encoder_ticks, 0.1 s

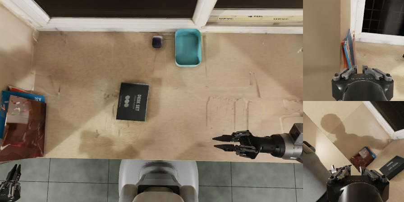R joints -99 11 22 104 79 -4 -75, 241 -183 270, 4 100 0, 74 -2 -67, 25. L joints 151 -68 -73 -95 -62 -25 46, 121 554 144, 94 -3 -34, 0 -99 11, 14. Camera 293 4 905, 12 4 -99, 2 -100 -4
926,2174,2301,3228,2951,2000,1199,25,3771,1270,1218,964,1340,1762,2566,14

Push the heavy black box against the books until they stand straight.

926,2174,2301,3228,2951,2000,1199,26,3774,1260,1212,973,1337,1755,2585,15
